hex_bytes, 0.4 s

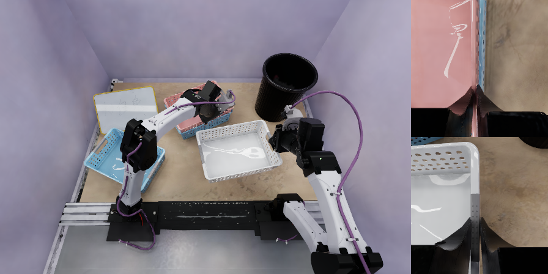R 268 665 356, -24 61 76, 97 13 21, 11. L 19 746 512, 34 86 39, 44 22 -87, 4. Camera 857, 0 87 48, 100 0 0

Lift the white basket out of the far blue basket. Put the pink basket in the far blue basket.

800800800800800800FFF8087F57FB80580D8108D7
